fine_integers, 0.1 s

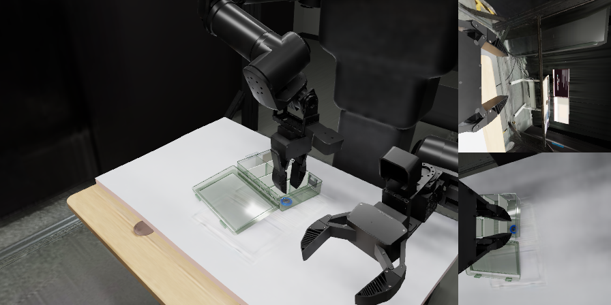R 303 -46 53, 0 0 -100, 98 -19 0, 31. L 585 220 169, 96 -14 -25, -15 -99 -2, 94. Camera 923 389 608, -59 -61 -52, -71 70 -1
30275,-4572,5345,-24232,-19940,-8,3111,58544,22039,16944,24114,-1970,18747,9440

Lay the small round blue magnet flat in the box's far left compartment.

30556,-4565,9601,-24244,-19937,-12,4523,58544,22039,16944,24114,-1970,18747,9440
